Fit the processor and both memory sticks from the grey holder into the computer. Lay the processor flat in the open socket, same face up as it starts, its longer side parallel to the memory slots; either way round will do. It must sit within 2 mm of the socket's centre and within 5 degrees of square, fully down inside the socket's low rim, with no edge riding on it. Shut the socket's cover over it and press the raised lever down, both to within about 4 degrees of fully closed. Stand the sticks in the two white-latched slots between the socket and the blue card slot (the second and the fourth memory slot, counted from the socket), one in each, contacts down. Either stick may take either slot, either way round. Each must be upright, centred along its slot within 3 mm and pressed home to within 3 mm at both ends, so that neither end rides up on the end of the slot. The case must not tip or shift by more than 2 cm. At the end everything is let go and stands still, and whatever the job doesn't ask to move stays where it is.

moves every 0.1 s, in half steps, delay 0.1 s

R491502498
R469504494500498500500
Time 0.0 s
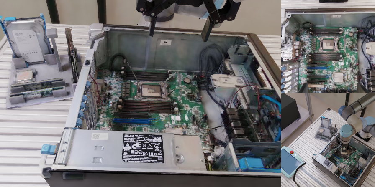C546 R520553333497599510600503499088

R434510486498494499500
R388516480500490497500
R344522478498486496500
R300528482497482495500
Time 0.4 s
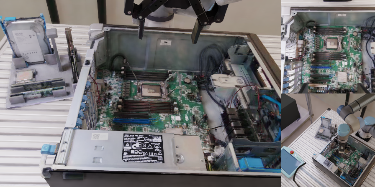C546 R514554331497599510600503501088

R263534493497478495500
R236538510495476496500
R290530514497482498500
R277532533497480498500
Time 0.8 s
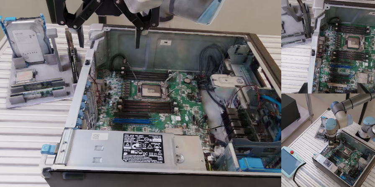C546 R488558330498600509600501509088

R271534550497480498500
R252538571497478498500
R302530562496482499500
R305532575497482500500
